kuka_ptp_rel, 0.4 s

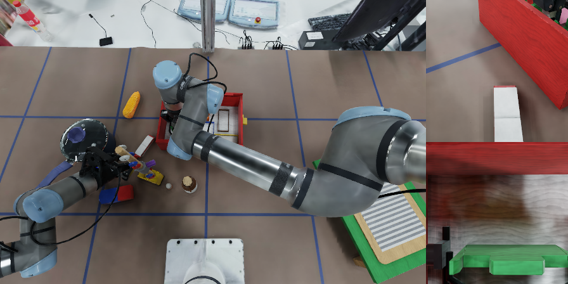R joints 32 -17 43 -76 111 69, 553 96 45, 2 0 -100, -5 -100 0, 41. L joints -16 -90 -99 -157 -67 -44, 405 288 50, 61 -36 -71, -51 -86 0, 41. Camera 188 -20 788, 36 -1 -93, 0 -100 1

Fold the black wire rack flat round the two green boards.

R: PTP_REL {A1 -0.10, A2 0.13, A3 -0.73, A4 0.62, A5 -0.06, A6 0.08}
R: GRIP(1.4)
